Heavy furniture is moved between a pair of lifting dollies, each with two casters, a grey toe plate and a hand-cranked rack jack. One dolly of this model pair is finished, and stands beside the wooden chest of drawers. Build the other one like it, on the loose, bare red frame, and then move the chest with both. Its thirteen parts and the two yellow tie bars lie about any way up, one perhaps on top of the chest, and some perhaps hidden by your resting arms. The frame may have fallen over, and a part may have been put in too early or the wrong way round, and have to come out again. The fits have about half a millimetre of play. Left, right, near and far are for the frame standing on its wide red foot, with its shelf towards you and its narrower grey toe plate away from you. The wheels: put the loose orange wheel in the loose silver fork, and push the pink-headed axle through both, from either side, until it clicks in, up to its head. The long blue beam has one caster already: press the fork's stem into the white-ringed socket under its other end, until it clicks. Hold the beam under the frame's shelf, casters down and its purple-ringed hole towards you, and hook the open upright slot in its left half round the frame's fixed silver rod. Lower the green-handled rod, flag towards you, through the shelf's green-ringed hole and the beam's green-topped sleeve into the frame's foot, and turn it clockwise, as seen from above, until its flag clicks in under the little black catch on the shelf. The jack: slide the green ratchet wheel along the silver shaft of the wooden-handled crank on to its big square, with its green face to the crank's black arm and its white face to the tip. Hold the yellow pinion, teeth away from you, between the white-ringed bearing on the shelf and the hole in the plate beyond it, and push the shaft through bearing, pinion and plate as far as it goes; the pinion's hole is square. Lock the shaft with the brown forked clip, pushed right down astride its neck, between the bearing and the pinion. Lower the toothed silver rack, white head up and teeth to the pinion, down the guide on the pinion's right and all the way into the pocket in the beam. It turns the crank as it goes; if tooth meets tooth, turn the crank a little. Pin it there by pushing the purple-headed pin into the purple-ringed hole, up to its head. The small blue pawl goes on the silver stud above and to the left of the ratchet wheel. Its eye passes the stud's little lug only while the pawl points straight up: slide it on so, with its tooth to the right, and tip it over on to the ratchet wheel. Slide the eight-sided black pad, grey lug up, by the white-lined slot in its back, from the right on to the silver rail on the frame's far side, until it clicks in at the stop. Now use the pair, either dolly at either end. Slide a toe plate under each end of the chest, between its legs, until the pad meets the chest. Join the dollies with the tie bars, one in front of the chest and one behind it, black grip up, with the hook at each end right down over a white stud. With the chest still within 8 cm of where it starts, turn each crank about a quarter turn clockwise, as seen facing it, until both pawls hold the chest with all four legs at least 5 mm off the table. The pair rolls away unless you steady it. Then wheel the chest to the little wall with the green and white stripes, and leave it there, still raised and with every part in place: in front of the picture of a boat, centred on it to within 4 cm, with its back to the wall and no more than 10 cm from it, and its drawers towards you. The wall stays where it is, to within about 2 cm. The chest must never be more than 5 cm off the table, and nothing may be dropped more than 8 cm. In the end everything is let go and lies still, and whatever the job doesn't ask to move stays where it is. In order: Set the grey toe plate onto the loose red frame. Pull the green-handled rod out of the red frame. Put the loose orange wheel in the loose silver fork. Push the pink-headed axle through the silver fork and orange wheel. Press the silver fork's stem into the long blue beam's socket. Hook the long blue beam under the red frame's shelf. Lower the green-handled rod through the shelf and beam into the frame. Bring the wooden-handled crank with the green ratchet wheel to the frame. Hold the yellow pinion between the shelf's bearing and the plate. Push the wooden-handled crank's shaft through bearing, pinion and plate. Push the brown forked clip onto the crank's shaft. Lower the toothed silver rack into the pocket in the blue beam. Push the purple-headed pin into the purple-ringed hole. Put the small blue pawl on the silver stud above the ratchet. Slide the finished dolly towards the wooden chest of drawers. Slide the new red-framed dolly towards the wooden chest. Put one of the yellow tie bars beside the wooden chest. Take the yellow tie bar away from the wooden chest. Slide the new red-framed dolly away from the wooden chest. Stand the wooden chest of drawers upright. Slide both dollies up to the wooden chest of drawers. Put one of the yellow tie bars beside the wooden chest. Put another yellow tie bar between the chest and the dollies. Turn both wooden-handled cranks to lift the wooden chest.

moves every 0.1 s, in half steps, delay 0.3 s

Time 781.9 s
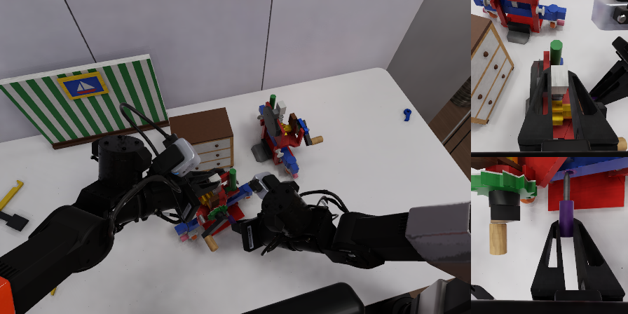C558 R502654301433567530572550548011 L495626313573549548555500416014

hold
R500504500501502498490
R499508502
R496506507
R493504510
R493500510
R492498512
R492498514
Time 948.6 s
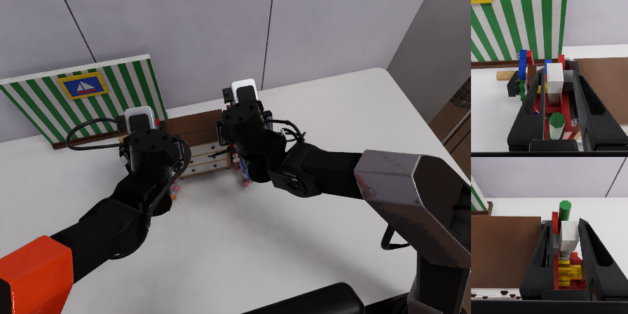C558 R502626355477536591597499525022 L460625342478534591597500524023

R510478453 L513486464
R516470440 L512480453
R527460437 L506472445
R533456439 L502466442
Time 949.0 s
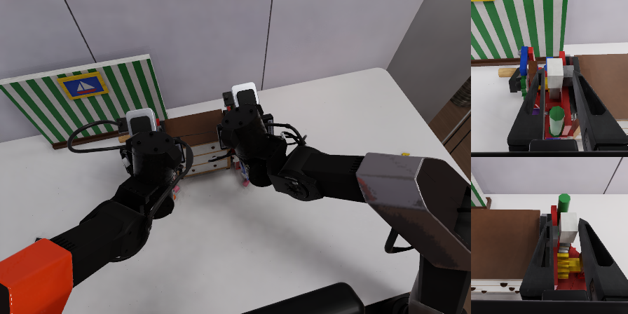C558 R503625351478536590597498525022 L461625339477535591597501524023

R528462456 L498472458
R544484478491492495532 L489478459497504497530
R565506492481486486532 L476484453493504496530
R558508501487492488520 L480488463495502496520
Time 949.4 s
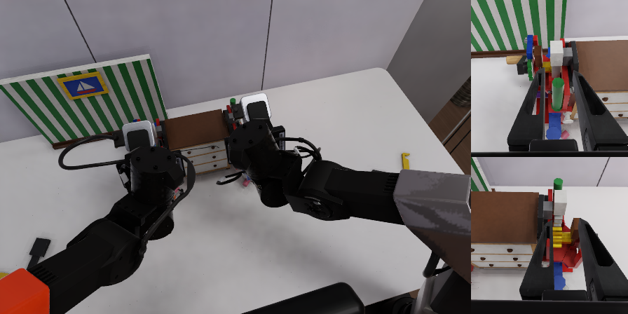C558 R508619341477536590597498525022 L462620329477535591597501524023

R556504502487492486500 L466496473488504497500
R555520497481484480500 L450518477476508497500
R570528504478486475500 L438528476469506499500
R566526503478488475500 L441528474469504499500
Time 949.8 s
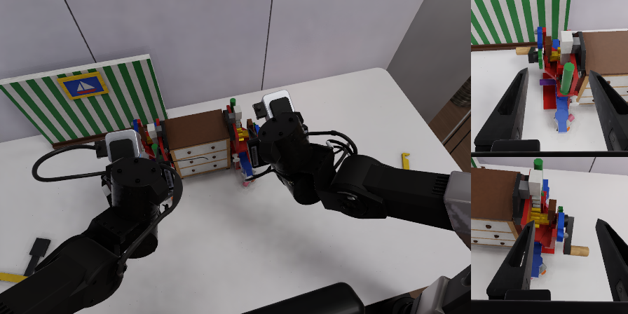C558 R516621339473548583593492535053 L459618322481540590598500520053

R562530502478488475500 L445524475471504500500
R558532502479486473500 L445530475471504500500
R558532502477486472500 L447534474470504502500
R556532502476488474500 L449536475468504501500
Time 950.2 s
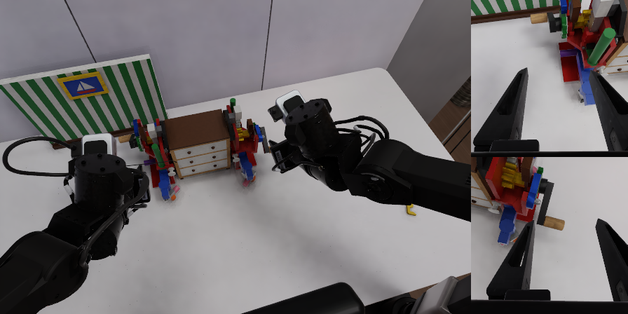C558 R528629338475566571586482547053 L448627317485561578599505515054

R555532504478488475500 L451534475468506501500
R556536502476486474500 L449532476468504501500
R554536501474484474500 L449536475469504499500
R553534503474486476500 L451536475469504499500
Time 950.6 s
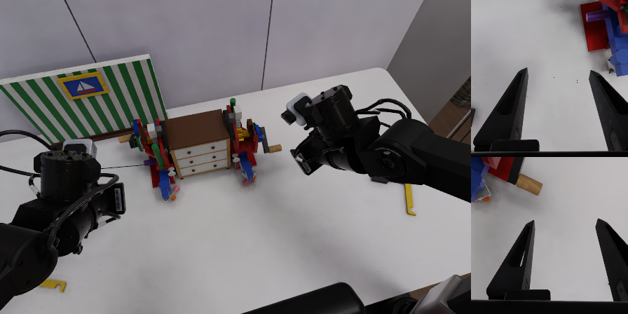C558 R540634338482580558576474560053 L439633311488576564599508509054

R555534506474486476500 L449536475467504499500
R557534504474484476500 L450534477468506497500
R557536504473484477500 L449534476468506497500
R557536504473484477500 L447534476468504497500
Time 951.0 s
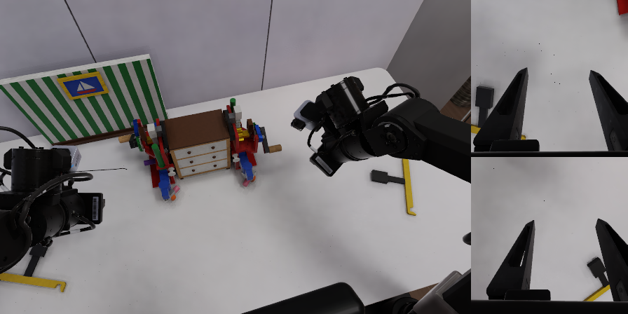C558 R550641337491591541563473573053 L429640306490588547600509503054

R561536506473484477500 L447536476468504495500
R563536506471486477500 L446536478468504495500
R565536507471486479500 L442538477466506494500
R565536507471484479500 L442538477466506494500
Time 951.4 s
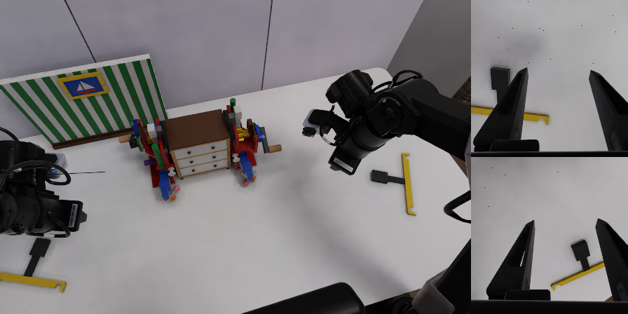C558 R561647337502597524547478585053 L419646300494596527600507497054

R567534505473488479500 L442538477470504495500
R559532505477490481500 L451534481474504496500
R548526506482492484500 L459526484478502498500
R538520505485494487500 L468520488482502499500
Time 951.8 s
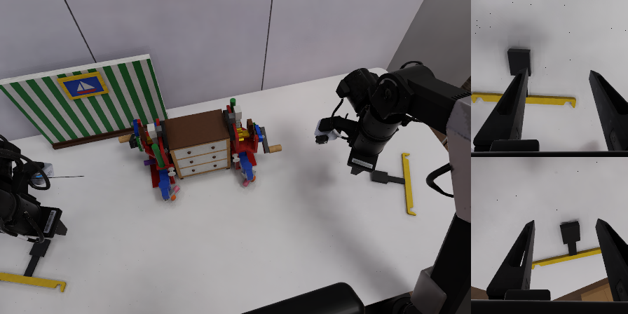C558 R574653338514599507534489593053 L409652295498600506600503491054

R532516503488496490500 L474518490485502500500
R526512504492496491500 L479514494489502501500
R522510502494498492500 L483512495492500500500
R518508503493498494500 L485510495494500500500
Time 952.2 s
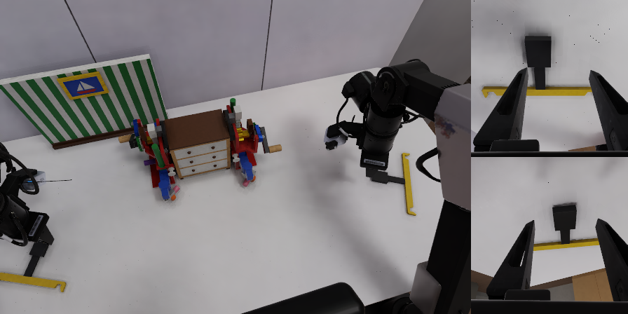C558 R581656338523597497528496596053 L403656292499600494599500489054

R518508503493498494500 L487508496494502500500
R518508503495498494500 L487508496494502500500
R518508503495498494500 L487508496494502500500
R514506502 L489506495
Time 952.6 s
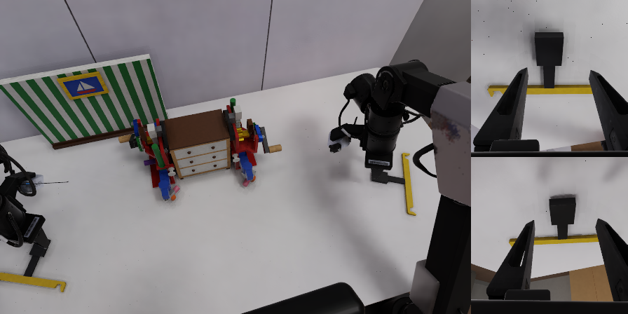C558 R585658338527596494526499597053 L400658291499599489599499488054

R508504500 L492504498
R504502501 L496502499
R504500501
R504500501
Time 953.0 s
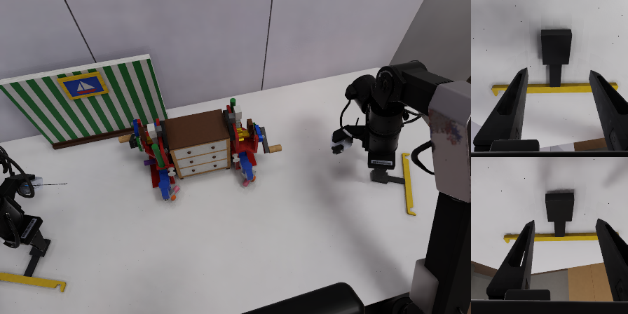C558 R587659338529595493525500597053 L398659290499599486599499487054

R504500501
hold
hold
hold
hold
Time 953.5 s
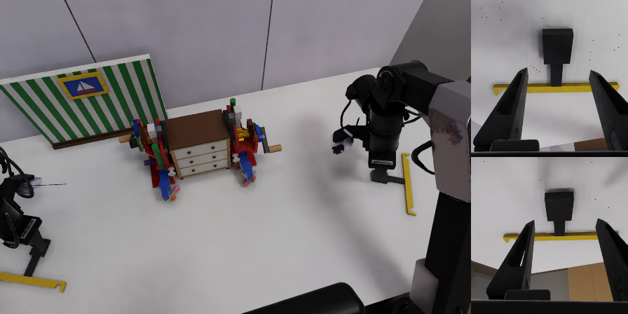C558 R587659339530595492525500597053 L398659290499599486599499487054

R499514496498494499493 L499514498498498501492
R498524493499490498493 L499526496498498501492
R497526491499492498495 L501530496498498499495
R494520492501494498500 L502524494
R495516494 L501518496
R499514496 L501514496
R501512496 L501514498
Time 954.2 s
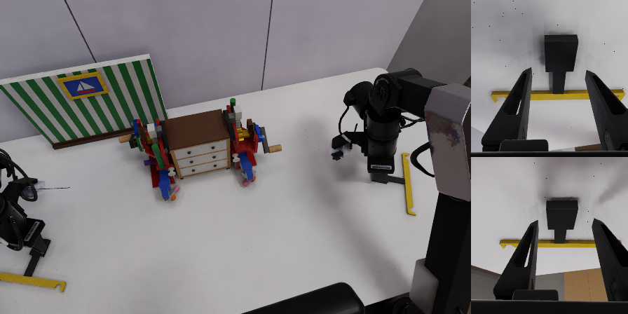C558 R588664338532595492521501598047 L398663290498599485599500487046

R503512497 L501514498
R503514497498500499500 L501512498
R503510497 L502510499
R502504499 L502506499
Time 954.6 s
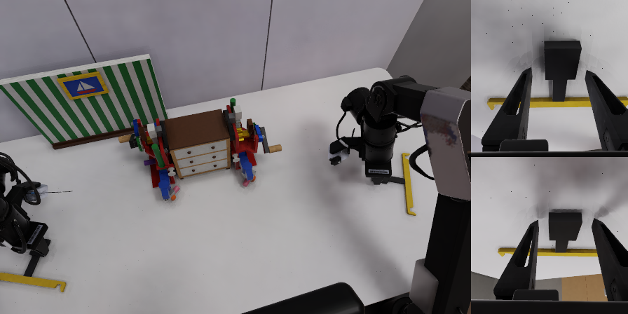C558 R588667337532595493520501598046 L398666289498599485599500488046

L502502501
R501500498500500500460 L500500500500500500460
R501500498500500500460 L502500501500500500460
R499502498499500502468 L502500501500500500467
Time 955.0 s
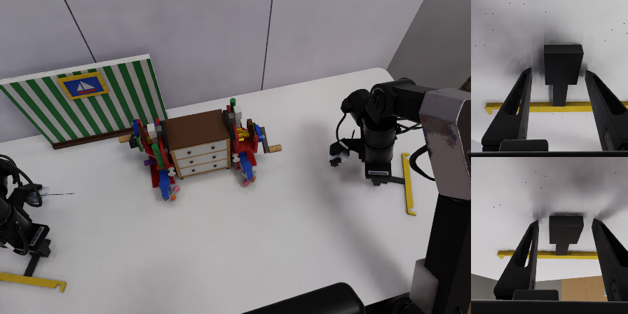C558 R588667337532595493520501598046 L398667289498599485599500488046

R499502498499500502473 L502500501500500500473
R500500500500500500473 L500500500500500500473
R500500500500500500474 L500500500500500500473
hold
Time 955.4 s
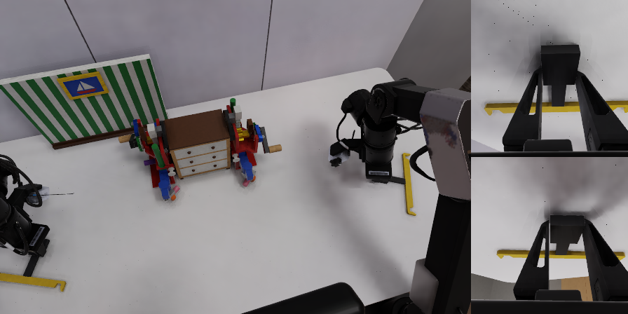C558 R588667337532594493520501598028 L398667289498599485599500488028

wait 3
R496480501 L499484502
R494458500501500502490 L499470502
R475442501510502507490 L506462500504498501490
R457436498519504512490 L512460495508498502490
R457442498519502512490 L513464491508500502490
R452442494521502514490 L518468495514500502490
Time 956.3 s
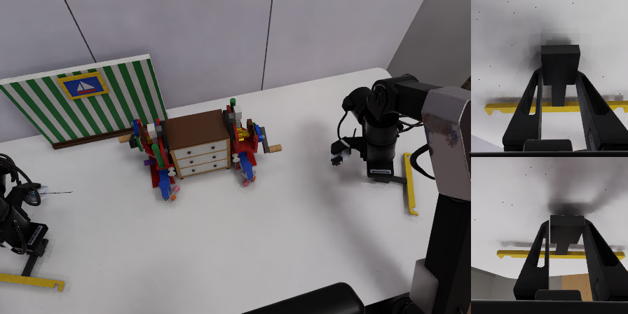C558 R587663336530595492521502598028 L398664289499599484599499489028

R447442495522506517490 L522474496518498503490
R448446493523502515490 L520474497520498504490
R447444495524502518490 L518472501520498502490
R442442493523506521490 L519474506522496502490
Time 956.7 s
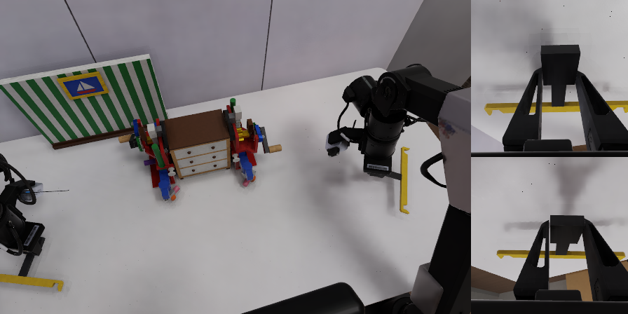C558 R578653335521598502526492596028 L400659288497600492599502490028

R450448493522504519490 L517478507518498501490
R449448497523504519490 L516478509520498502490
R442446498524506524490 L515476513523498500490
R451454496520502518490 L516478509518498501490
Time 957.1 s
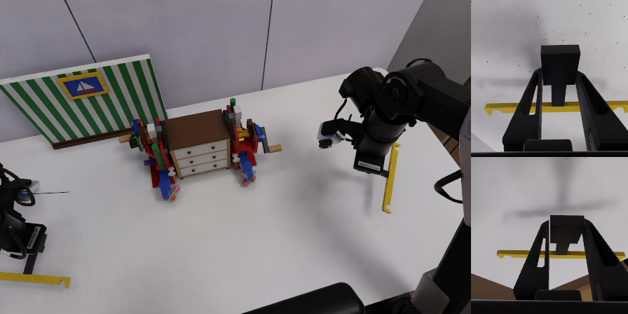C558 R569645334510598514532483593028 L404655289496600504600504493028

R452450500521502521490 L516476511520498502490
R444446504524506526490 L516476515523498500490
R453454505521502521490 L513478512518500501490
R453452505521502521490 L513476512518500501490
